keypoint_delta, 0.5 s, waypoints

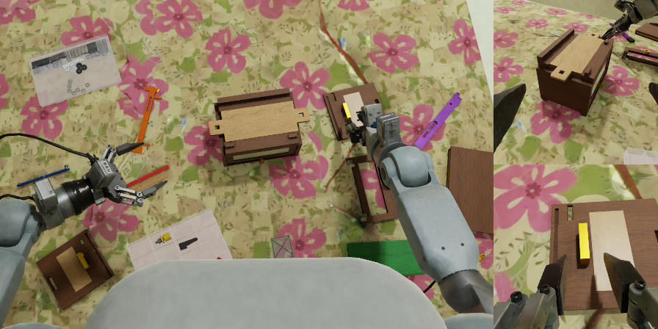R 277 1141 427, -17 74 65, 97 0 25, 35. L -194 949 256, 81 32 50, 54 -6 -84, 100. Camera 1200, 0 97 26, 100 0 0

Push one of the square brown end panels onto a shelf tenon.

R497501500503499500494499499 L454495454509431513499458513
